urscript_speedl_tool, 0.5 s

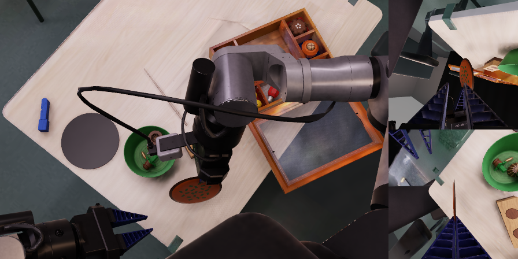R 14 960 164, -23 89 -39, -16 36 92, 4. L -98 977 72, 81 54 21, -42 29 86, 28. Camera 1105, 0 96 27, 100 0 0

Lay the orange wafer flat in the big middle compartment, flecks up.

speedl(in_tool([-0.104, 0.140, -0.117, 0.00, 0.56, 0.99]), a=5) # right
rq_move(255) # right
speedl(in_tool([0.001, -0.001, 0.000, 0.01, 0.00, -0.01]), a=5) # left
rq_move(185) # left
